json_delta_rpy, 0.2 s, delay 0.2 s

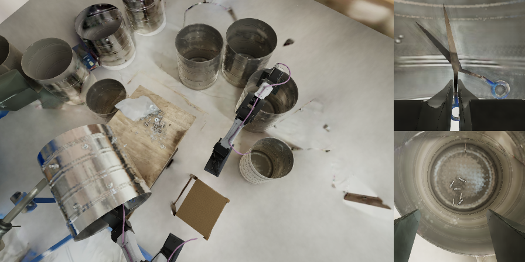R -73 -861 43, -2 -65 -76, -100 3 0, 86. L 336 198 73, 58 -30 -76, -43 -90 2, 6. Camera -9 -16 1324, 14 -27 -95, -88 -48 0

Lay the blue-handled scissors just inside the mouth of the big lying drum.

{"right": {"grip": 1.00}, "left": {"position": {"x": 6.6, "y": -1.9, "z": -7.9}, "rotation": {"roll": 0.1, "pitch": -0.4, "yaw": 0.0}, "grip": 0.00}}
